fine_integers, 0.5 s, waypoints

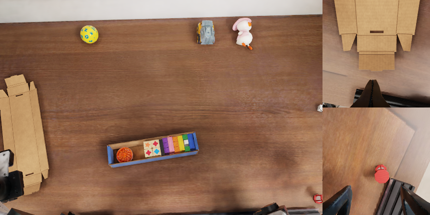R 75 -451 117, 11 -26 -96, -94 -33 -2, 57. L 119 431 91, 10 3 -99, 26 -97 -1, 0. Camera 33 30 896, 37 -1 -93, -3 -100 0
7505,-45115,11676,24187,-17182,3661,5738,11946,43136,9118,-30916,-4059,-1577,0

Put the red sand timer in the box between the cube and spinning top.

6758,-44744,10208,24283,-17359,3021,5700,12011,43099,9103,-30841,-4118,-1648,0
